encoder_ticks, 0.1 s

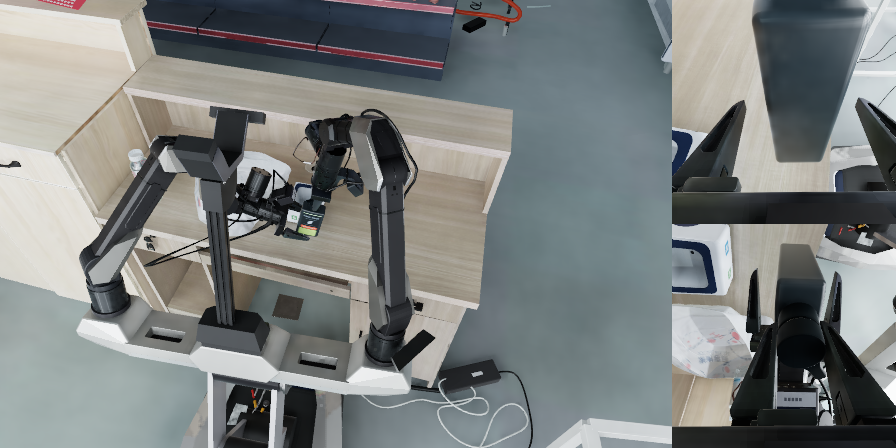R joints 38 107 -87 49 1 119, 288 -114 217, -2 25 -97, -99 -13 -1, 30. L joints -45 130 -54 -50 -30 31, 282 -84 125, 7 -90 -42, -100 -8 1, 84. Camera -519 -312 1112, 63 11 -77, 18 -98 0
2481,3260,1061,2609,2058,3398,30,1534,3532,1433,1478,1709,2399,84

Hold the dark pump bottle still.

2478,3267,1067,2620,2051,3403,0,1529,3538,1430,1470,1717,2393,43
